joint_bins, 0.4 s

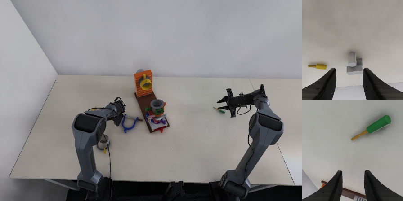R joints -32 125 -91 43 67 34, 447 -355 78, 28 55 -79, -92 -8 -38, 28. L joints -18 114 -60 53 57 57, 355 356 57, 15 65 -75, -96 27 4, 34. Camera -117 41 929, 57 2 -82, 3 -100 0

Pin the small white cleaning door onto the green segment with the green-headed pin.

113 131 131 132 128 167 73 128 128 128 128 128 128 88
